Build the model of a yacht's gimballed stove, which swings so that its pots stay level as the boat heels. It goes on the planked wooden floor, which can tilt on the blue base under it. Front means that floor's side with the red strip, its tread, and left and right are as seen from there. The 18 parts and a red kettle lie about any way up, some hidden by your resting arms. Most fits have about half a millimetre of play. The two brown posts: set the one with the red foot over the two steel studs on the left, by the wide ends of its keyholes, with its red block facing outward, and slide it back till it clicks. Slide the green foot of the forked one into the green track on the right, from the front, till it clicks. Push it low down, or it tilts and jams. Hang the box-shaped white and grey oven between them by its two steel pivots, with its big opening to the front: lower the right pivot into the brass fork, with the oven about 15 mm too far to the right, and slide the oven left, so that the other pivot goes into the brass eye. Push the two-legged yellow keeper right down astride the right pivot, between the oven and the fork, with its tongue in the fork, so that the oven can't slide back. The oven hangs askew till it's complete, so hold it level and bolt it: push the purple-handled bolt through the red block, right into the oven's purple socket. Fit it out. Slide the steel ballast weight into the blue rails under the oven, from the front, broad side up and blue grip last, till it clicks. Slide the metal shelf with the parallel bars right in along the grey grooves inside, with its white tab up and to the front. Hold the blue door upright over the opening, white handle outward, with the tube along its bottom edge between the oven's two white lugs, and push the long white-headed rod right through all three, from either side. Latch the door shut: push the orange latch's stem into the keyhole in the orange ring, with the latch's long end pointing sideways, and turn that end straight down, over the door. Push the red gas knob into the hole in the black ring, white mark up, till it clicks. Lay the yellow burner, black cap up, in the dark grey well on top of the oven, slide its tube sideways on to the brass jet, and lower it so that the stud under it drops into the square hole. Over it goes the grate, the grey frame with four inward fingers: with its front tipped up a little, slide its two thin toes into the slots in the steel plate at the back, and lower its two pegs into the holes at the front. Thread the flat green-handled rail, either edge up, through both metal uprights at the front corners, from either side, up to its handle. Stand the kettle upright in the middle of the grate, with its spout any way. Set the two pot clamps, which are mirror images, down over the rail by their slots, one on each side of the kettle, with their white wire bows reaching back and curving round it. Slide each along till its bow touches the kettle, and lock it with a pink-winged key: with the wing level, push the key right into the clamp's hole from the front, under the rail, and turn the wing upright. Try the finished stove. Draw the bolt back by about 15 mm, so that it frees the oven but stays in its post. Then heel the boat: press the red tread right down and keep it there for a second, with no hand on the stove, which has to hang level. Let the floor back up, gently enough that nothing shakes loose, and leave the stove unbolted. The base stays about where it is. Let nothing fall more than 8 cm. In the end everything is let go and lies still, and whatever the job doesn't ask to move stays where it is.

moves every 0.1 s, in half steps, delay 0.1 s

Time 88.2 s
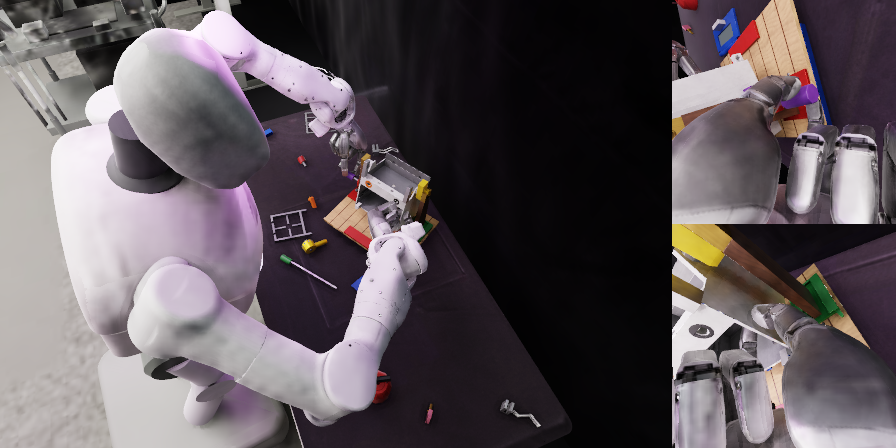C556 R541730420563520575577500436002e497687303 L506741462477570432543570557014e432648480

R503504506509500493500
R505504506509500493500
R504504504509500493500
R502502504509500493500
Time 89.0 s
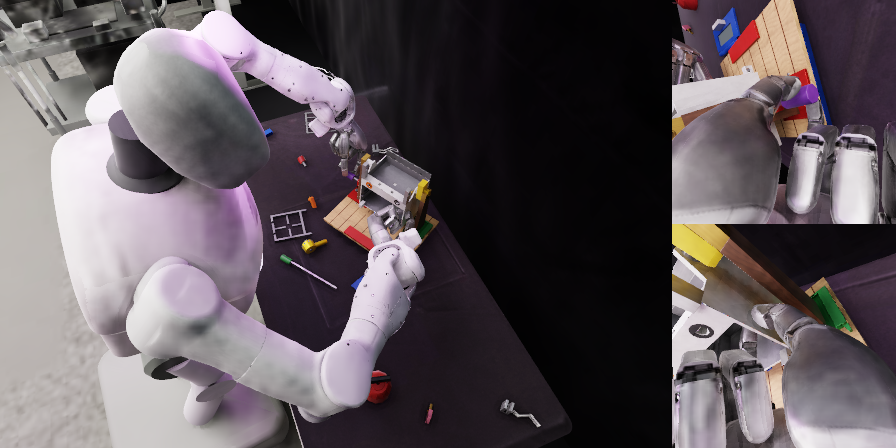C556 R543731422564503577577500436002e495691305 L506741462477570432543570557014e432648480

hold
hold
hold
L502500498500500502490
L504500496
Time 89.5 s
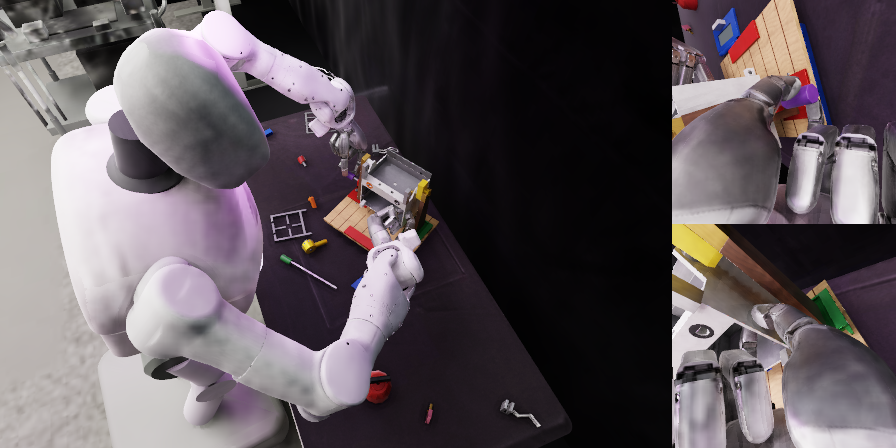C556 R543731422564501577577500436002e495692306 L506740462477570432543570557014e432648480

L505500493
L505500493500500502490
L505500493
L506500495500502504490
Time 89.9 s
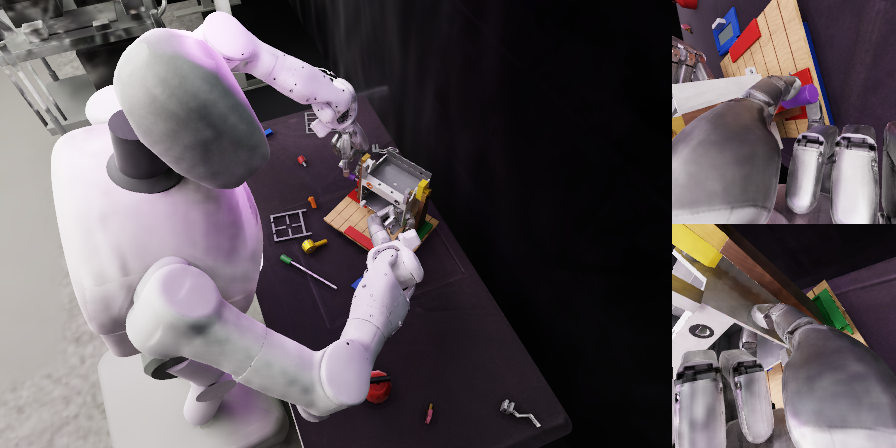C556 R543731422564501576576500436001e495692306 L507740461477570432542570558014e433648479

L506500495
L505500493
L505502493
L505502493
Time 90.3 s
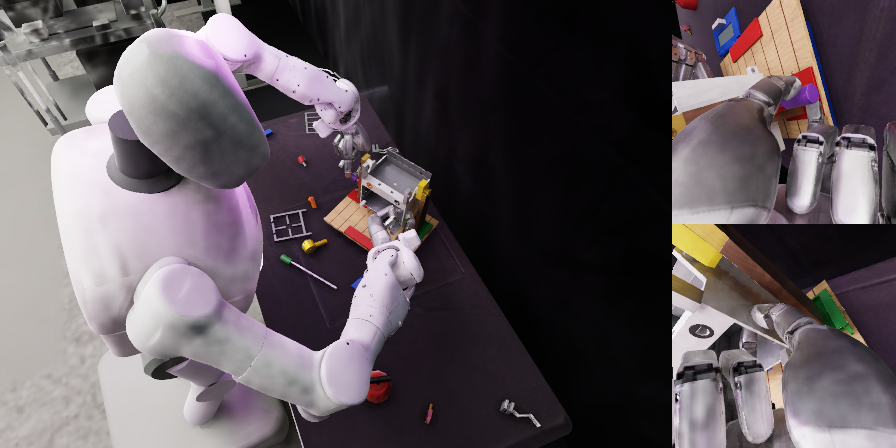C556 R543731422564501576576500436001e495692306 L508740460475570433542570557014e434648478

L505500493
L505500493
L504500496
hold
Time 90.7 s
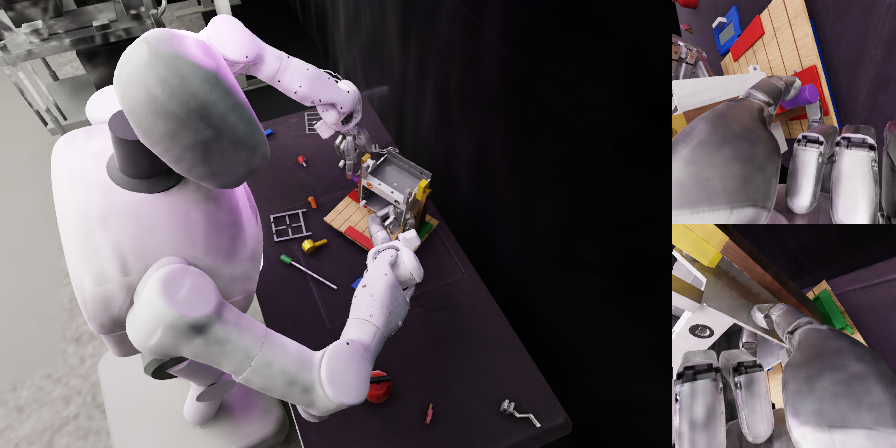C556 R543731422564501576576500436001e495692306 L509740459475570433542570557014e435648477

Le508494495
Le508494495
hold
hold
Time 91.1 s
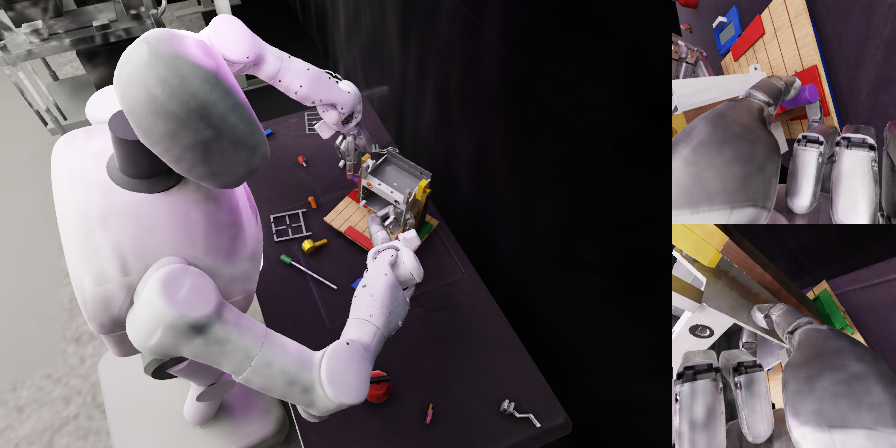C556 R543731422564501576576500436001e495692306 L509740459475570433542570557014e436648477

hold
hold
R498496498500500500525
R496492496500500500525
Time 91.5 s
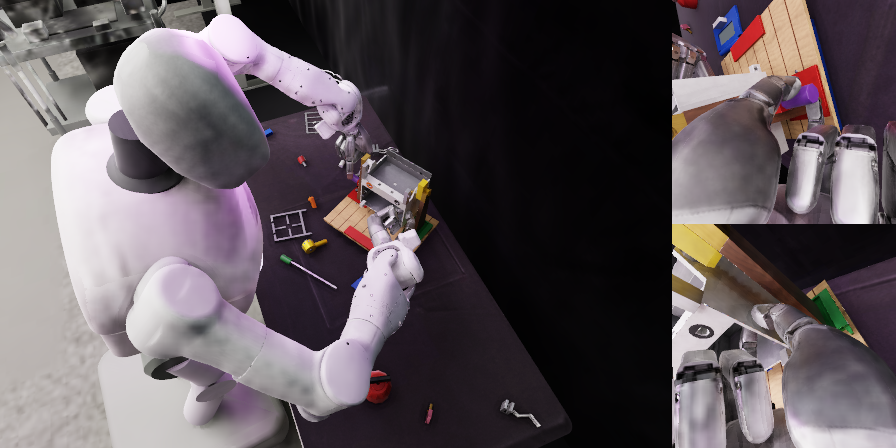C556 R543731422564501577577500436005e495692305 L509740459475570433542570557014e436648477

R489500485500500500516
R481512472
R479518468
R479518468
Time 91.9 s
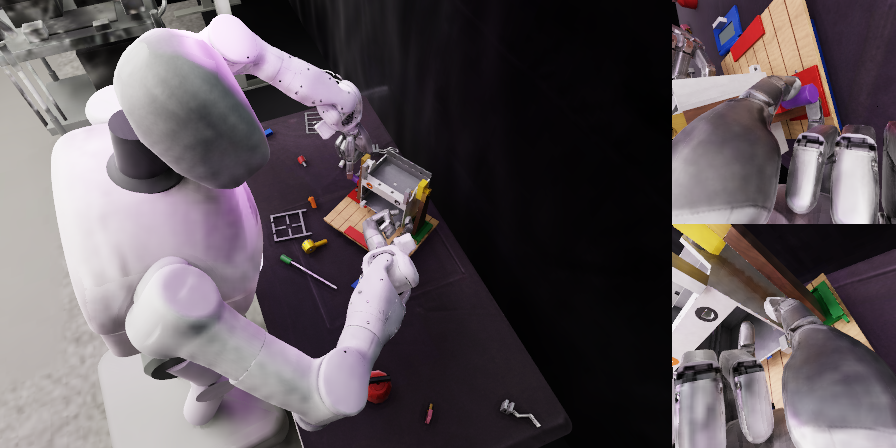C556 R540732419564500577577500436022e494692301 L509740459475570433542570557014e436648477

R488512481
R499504494
hold
hold
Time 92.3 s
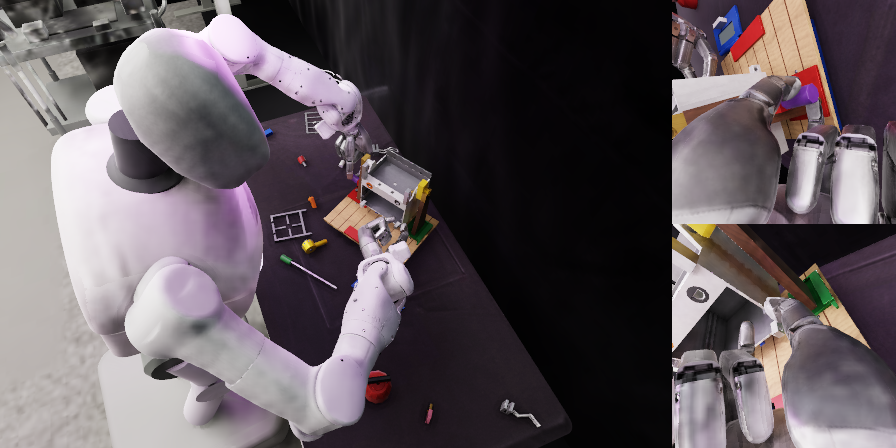C556 R537734416564501577577500436022e493692298 L509740459475570433542570557014e436648477

L498500502500500500528
L496498504500500500528
L500486518500500500519
L505474530
L509470531
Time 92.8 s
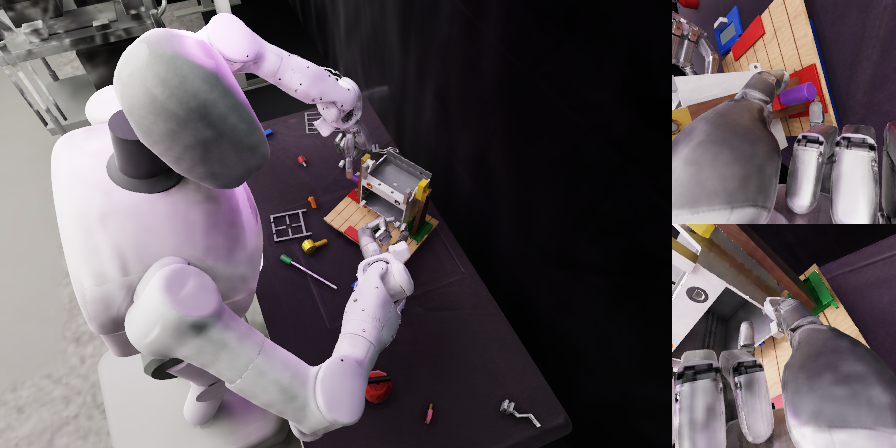C556 R537734416564501577577500436022e493692298 L509739461475569433542571557036e436647477

L509470529
L506482518
L502496504
hold
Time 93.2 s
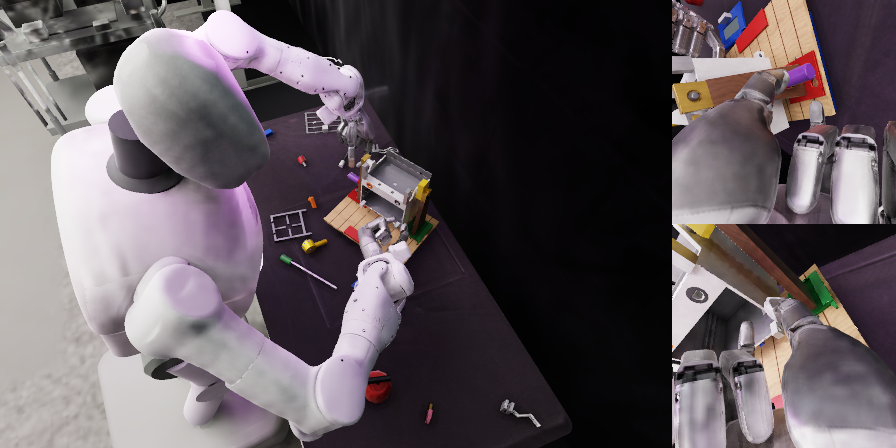C556 R537734416564501577577500436022e493692298 L511734466475570433542570557036e435646477

hold
L485500509504494502500
L470500519508488501500
L442498540516476502500
L419498554524466504500
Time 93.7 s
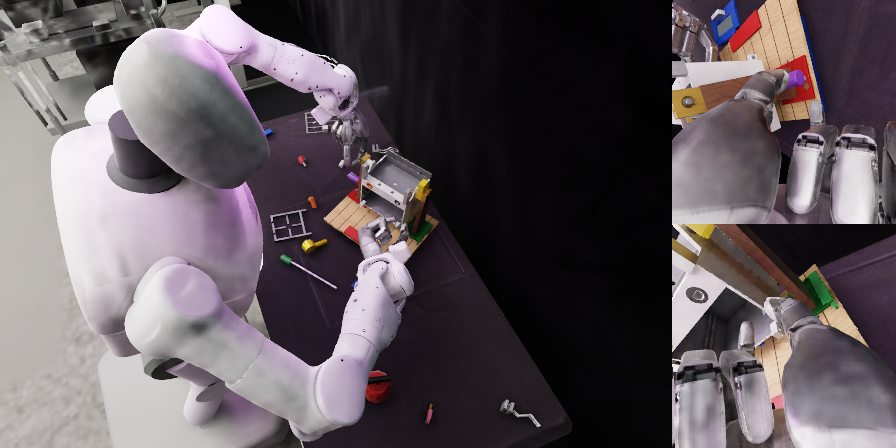C556 R537734416564501577577500436022e493692298 L505734468478573435537568564036e430643480

L411498559524464504505
L413498557524466504505e429450517
L413498559525464506500e438450508
L413498559527464505500
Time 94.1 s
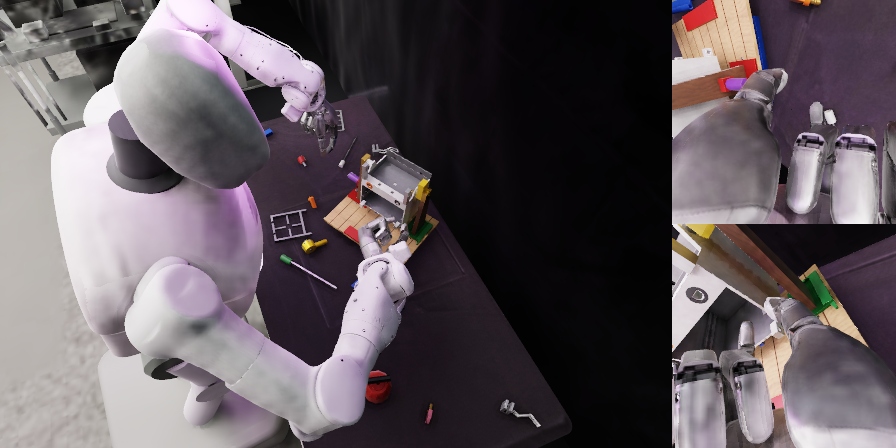C556 R537734416564501577577500436022e493692298 L487735480491584446516555582040e414634486

L411504555524466504500
L413508555524466504500
L415514554524466504500e498450482
L417518554524466504500e505464485
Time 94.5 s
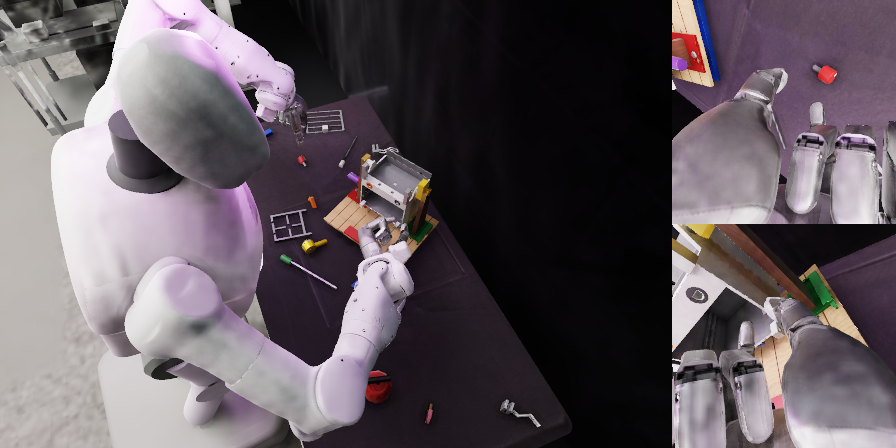C556 R537734416564501577577500436022e493692298 L468736493501592461491538592040e405625485

L417522554525466506500
L417526552525468506500
L415530552524468504500e512502499
L414532550525466506500e518508500
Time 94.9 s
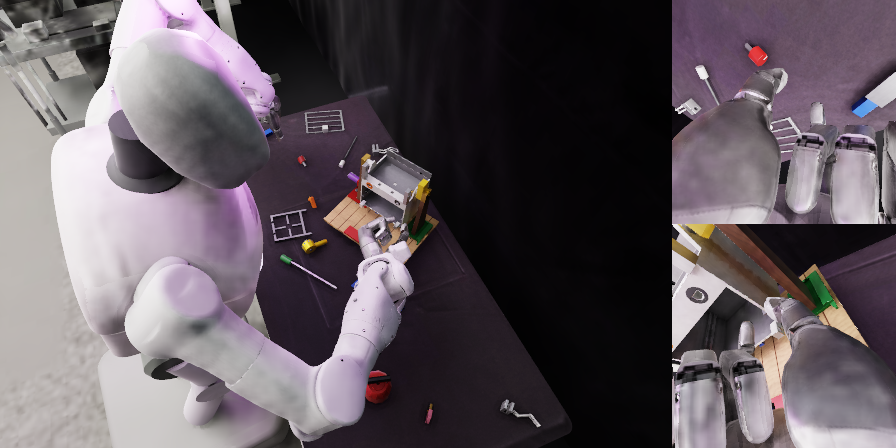C556 R537734416564501577577500436022e493692298 L450742504505598480466520592040e405622484

L416530550525468506500
L414530550523468506500
L435524538517474504500
L458516524512482503500e524512500
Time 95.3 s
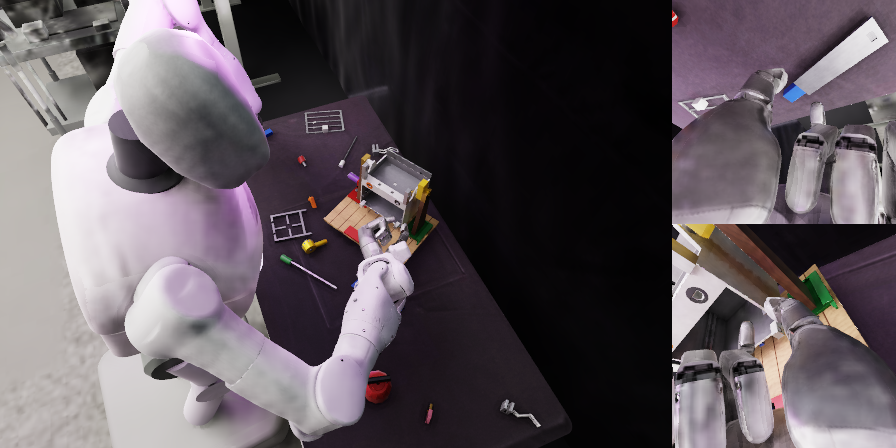C556 R537734416564501577577500436022e493692298 L433748515504600499445503584040e407626485

L481508512506492499500e526502496
L496502504
hold
hold
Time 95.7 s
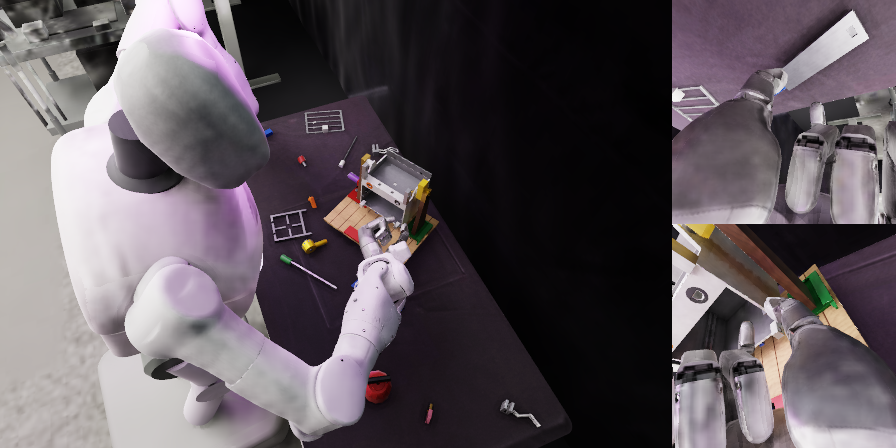C556 R537734416564501577577500436022e493692298 L429749517504600503441500580040e410628485

hold
L500520498
L500542498
L498546498498500502496
L498542498e538532498
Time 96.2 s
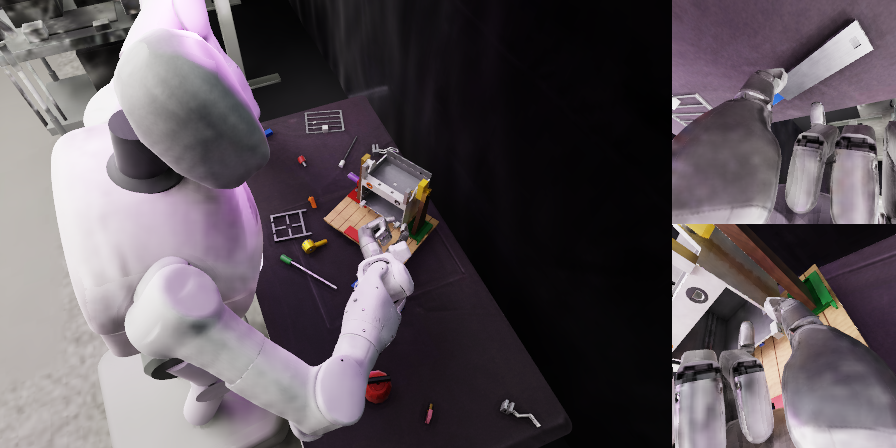C556 R537734416564501577577500436022e493692298 L429755517503600502441500581040e412632486

L500532498e539522492
L502520500
L500510500
hold
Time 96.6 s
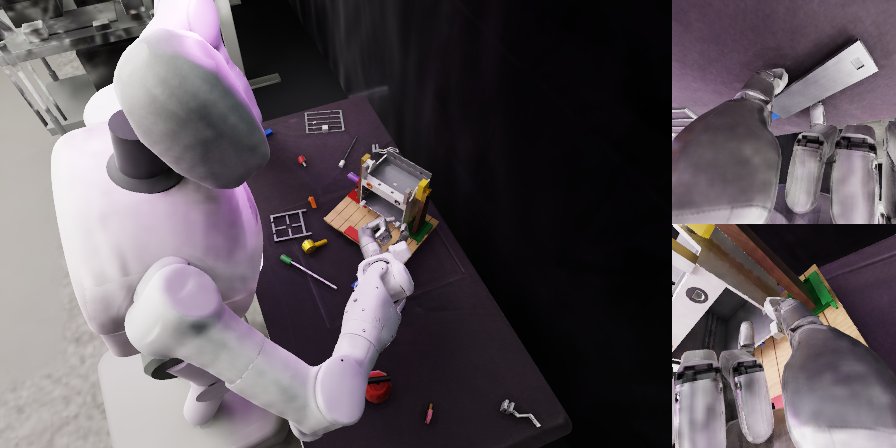C556 R537734416564501577577500436022e493692298 L429761517502600502441500581039e417637485

hold
hold
hold
L500500500500500500478
L500500500500500500478
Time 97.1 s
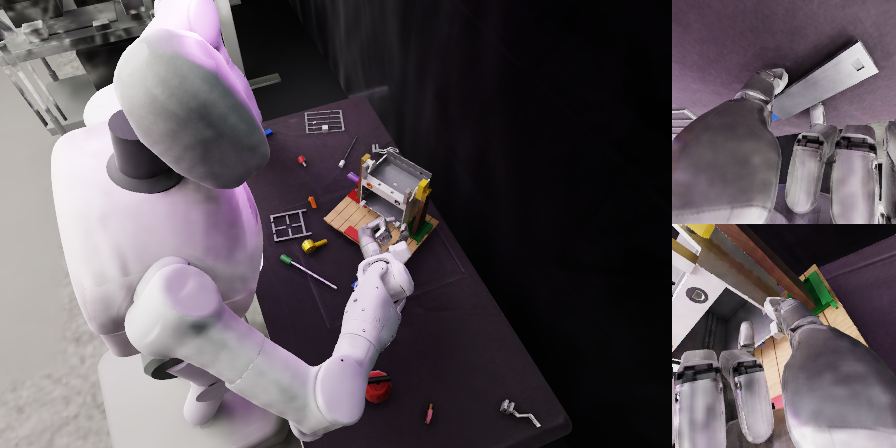C556 R537734416564501577577500436022e493692298 L429761517503600502441500581033e417637485

L500500500500500500491
L500500500500500500491
L500500500500500500491
L500494500
L500490500
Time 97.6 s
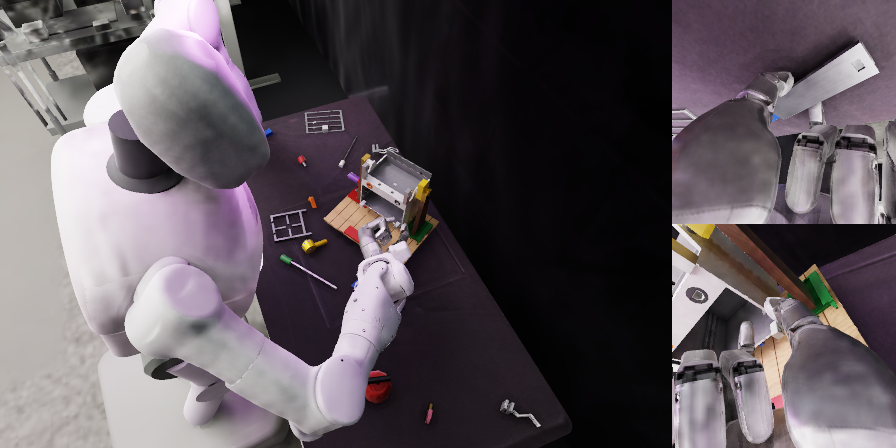C556 R537734416564501577577500436022e493692298 L429761517503600502441500581028e417636485

L502480500e525478486
L502474500e530470481
L504464502
L500460500
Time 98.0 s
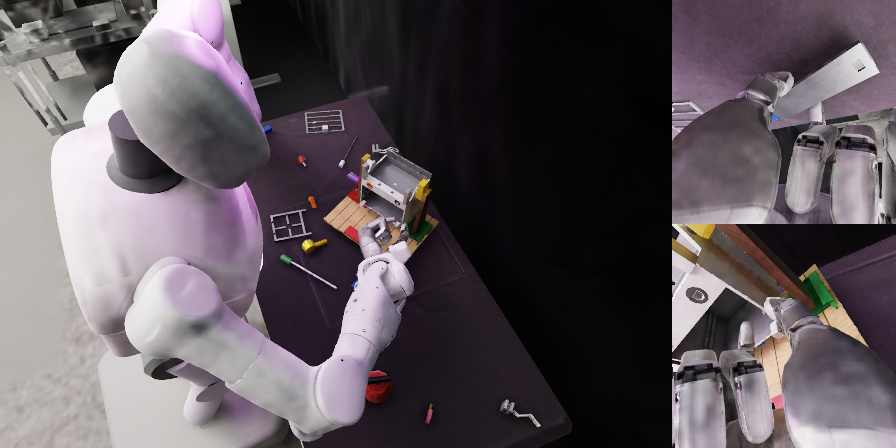C556 R537734416564501577577500436022e493692298 L429756517503600502441500580028e420632483

L502474500
L502492500e511492493
Le512500495
hold
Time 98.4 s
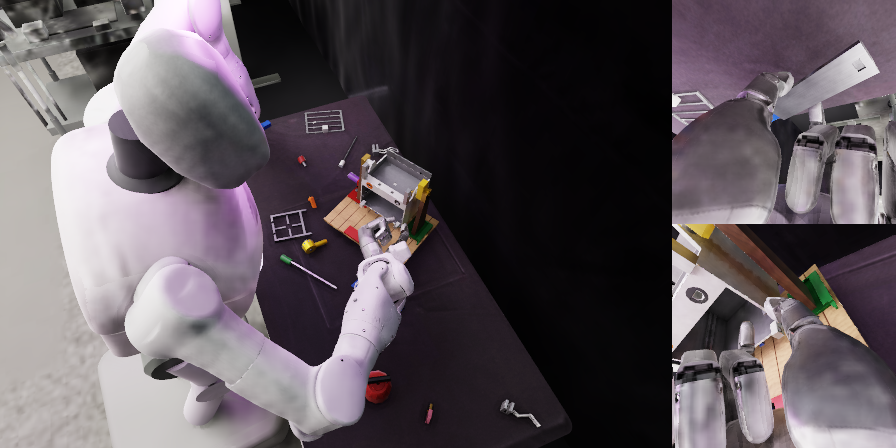C556 R537734416564501577577500436022e493692298 L429752517503600502440500580028e420628482

hold
hold
L506500499500510500490
L510500499500520500490
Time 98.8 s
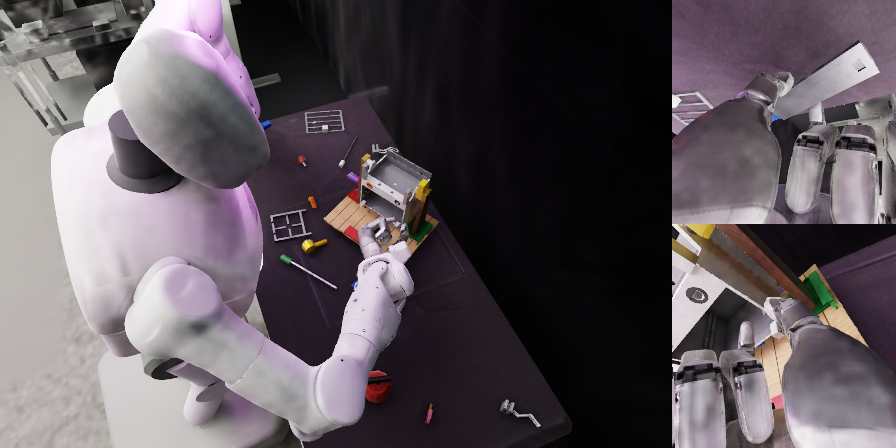C556 R537734416564501577577500436022e493692298 L429752517503600502442500581028e421628481

L520500498502540500490
L526498496502554500490
L528498495500558500490
L528498495500560500490
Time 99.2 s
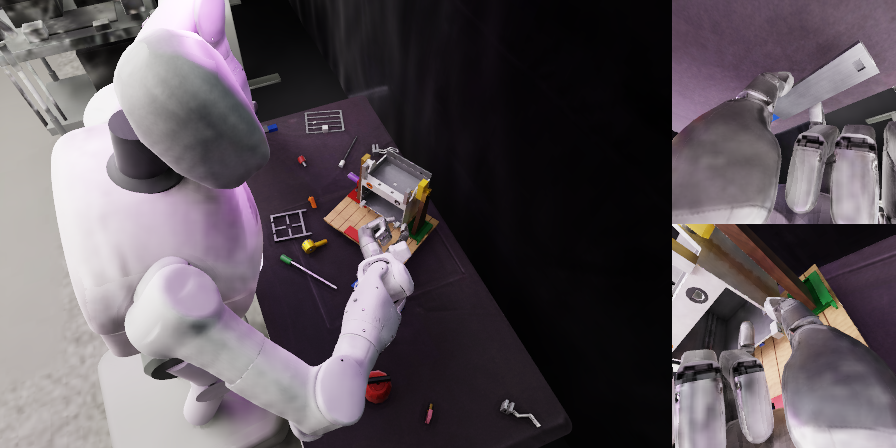C556 R537734416564501577577500436022e493692298 L434752516504600502470500595028e423627480

L528498495500560500490
L528498497500560500490
L528498497500560500490
L528500497502558500490
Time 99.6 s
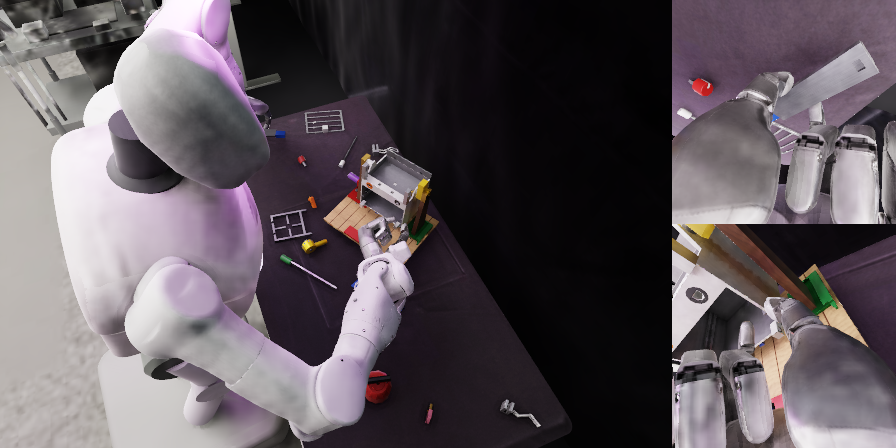C556 R537734416564501577577500436022e493692298 L440751515504600499516500599028e426628479

L528498497502558500490
L528498495500560500490
L528498497500560500490
L528498497502560500490
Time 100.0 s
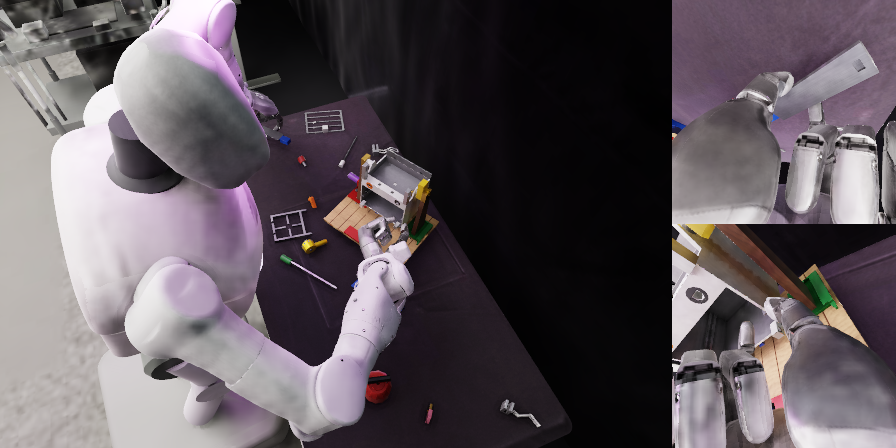C556 R537734416564501577577500436022e493692298 L446751514504600498557499582028e428630479

L528500495502560500490e481510514
L528500495500558500490e472510519
L518522500500538500490
L510550499500524500490
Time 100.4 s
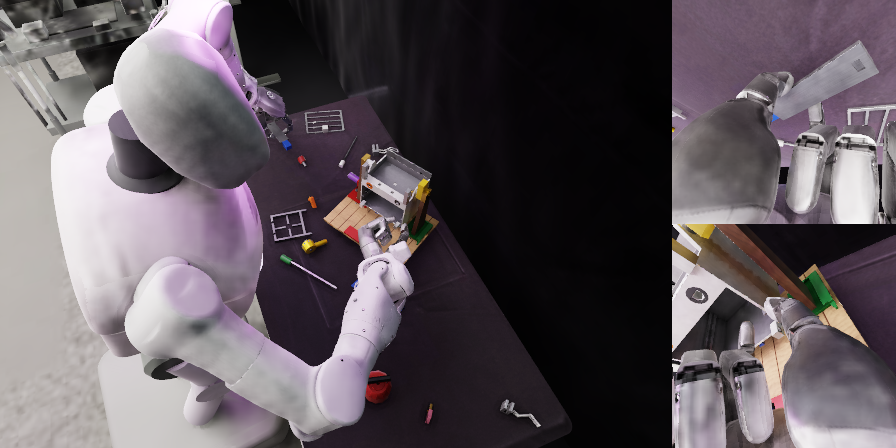C556 R537734416564501577577500436022e493692298 L451752514503600497586499552028e426634481

L504534498500512500490e485532513
L500508498e485504509
hold
hold
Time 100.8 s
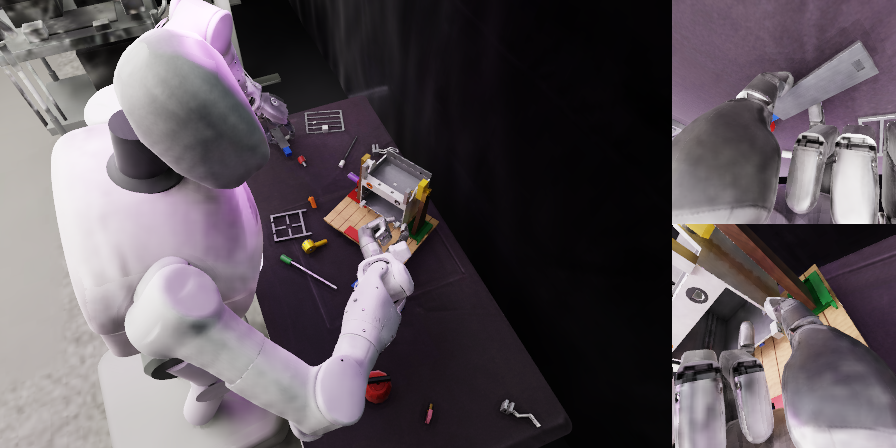C556 R537734416564501577577500436022e493692298 L452757513503600497590499545028e424639483

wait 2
L500504502
L500506500
L500508500
L500508500e471502513
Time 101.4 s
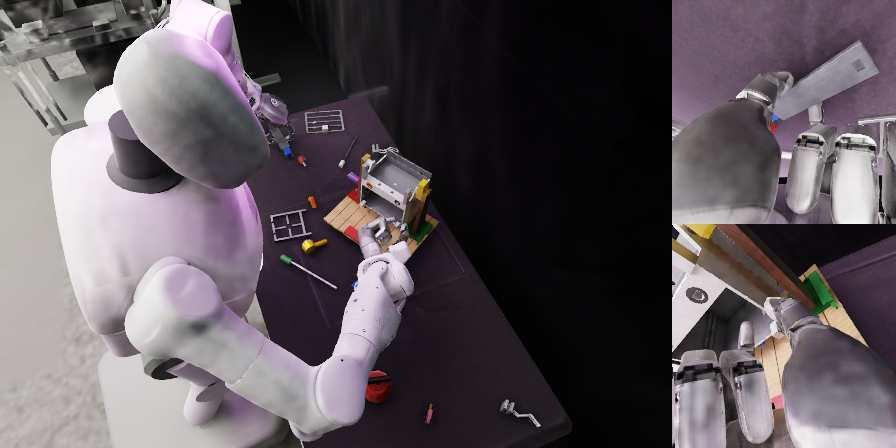C556 R537734416564501577577500436022e493692298 L452758513503600497590499544028e424640483

L500506500e465500515
L498504504
L500506502
L498508500
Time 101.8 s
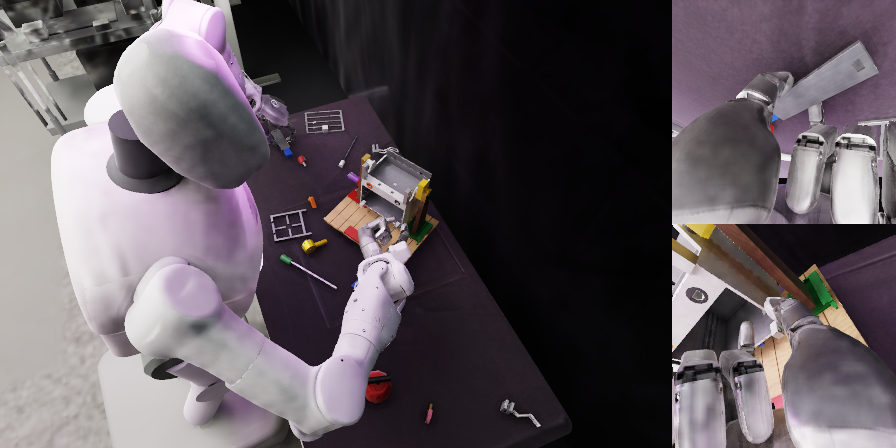C556 R537734416564501577577500436022e493692298 L452759513503600497589499545028e420640485

L498508500e477504508
L500506500e471502511
hold
hold
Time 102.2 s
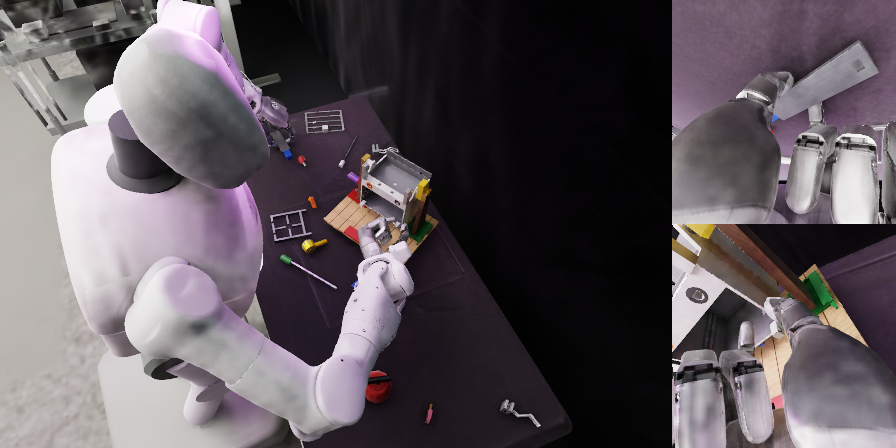C556 R537734416564501577577500436022e493692298 L452761513503600497589499545028e417641486

hold
hold
L500500502500500500514
L500500502500500500506
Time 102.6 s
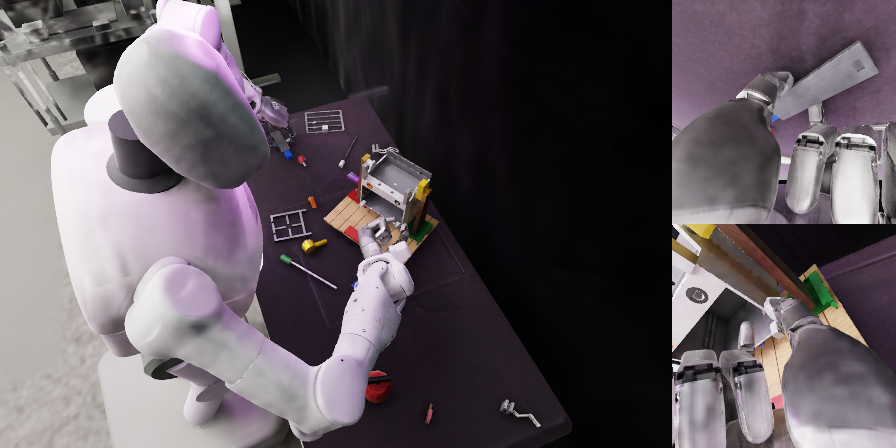C556 R537734416564501577577500436022e493692298 L452761513503600497589499545028e417641486

hold
hold
hold
hold
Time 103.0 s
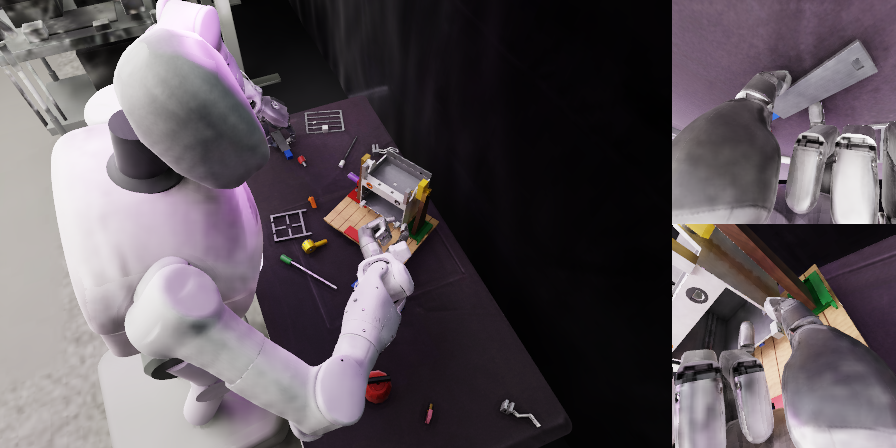C556 R537734416564501577577500436022e493692298 L452760514503600497589499545032e417641486

hold
L500500500500500500514
L500500500500500500514
L500500500500500500508
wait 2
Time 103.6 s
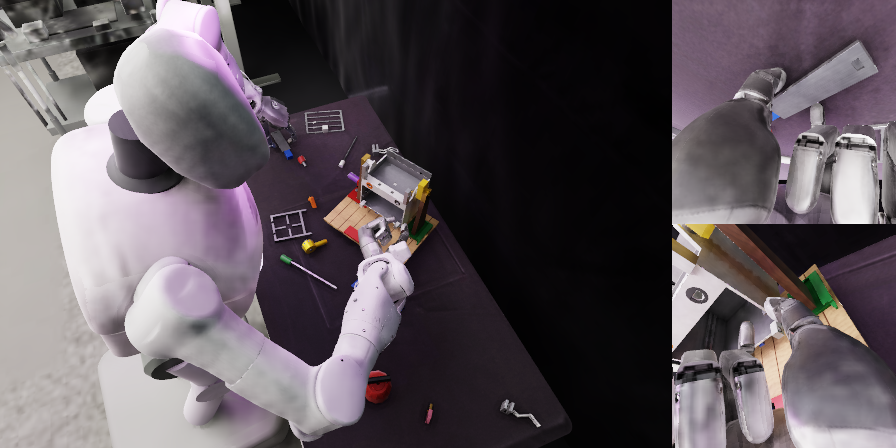C556 R537734416564501577577500436022e493692298 L452760514503600497589499545042e416641486

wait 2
L500492500
L498484500
L500470500
L500460500
